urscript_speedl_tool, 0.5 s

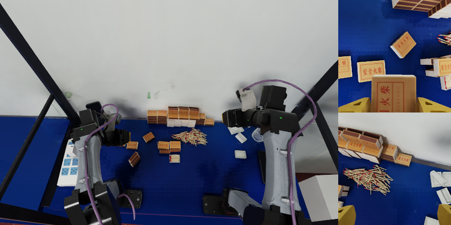R 267 594 396, -22 76 61, 97 7 25, 68. L -178 738 368, 44 79 43, 89 -43 -13, 35. Camera 881, 2 83 56, 100 -3 0

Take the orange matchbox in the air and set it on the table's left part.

speedl(in_tool([0.027, 0.071, -0.059, -0.32, -0.23, 0.25]), a=5) # right
rq_move(68) # right
speedl(in_tool([-0.058, -0.084, 0.033, 0.43, 0.04, 0.16]), a=5) # left
rq_move(166) # left
